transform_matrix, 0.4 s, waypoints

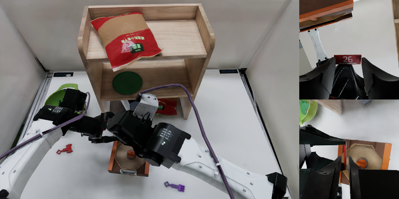R 262 68 260, 70 25 -67, -3 -93 -37, 12. L 269 89 241, 4 -82 -58, 96 -12 24, 47. Camera 0 11 831, 56 -2 -83, -1 -100 2
right matrix: 0.713 -0.029 0.701 0.262 -0.281 -0.927 0.247 0.068 0.643 -0.373 -0.669 0.260; gripper: 0.012
left matrix: 0.266 0.963 0.038 0.269 0.563 -0.123 -0.817 0.089 -0.782 0.239 -0.575 0.241; gripper: 0.047

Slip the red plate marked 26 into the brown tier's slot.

right matrix: 0.707 -0.027 0.707 0.263 -0.282 -0.927 0.246 0.067 0.649 -0.373 -0.663 0.260; gripper: 0.000
left matrix: 0.265 0.964 0.036 0.269 0.565 -0.125 -0.816 0.089 -0.782 0.236 -0.577 0.240; gripper: 0.002
